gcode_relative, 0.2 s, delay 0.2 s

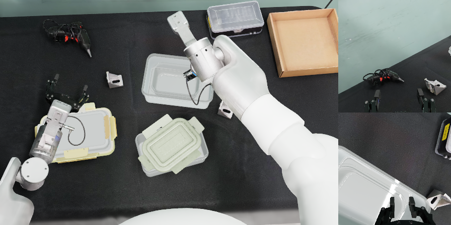R 637 -88 56, 40 -3 -92, 40 -89 21, 27. L 582 255 103, 96 -25 -12, -28 -90 -34, 70. Camera 107 14 1055, 38 -1 -93, -4 -100 0

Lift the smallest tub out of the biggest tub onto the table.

T1 G91 G1 X0.0 Y0.0 Z0.0 A0.2 B-0.1 C0.0 S0.0
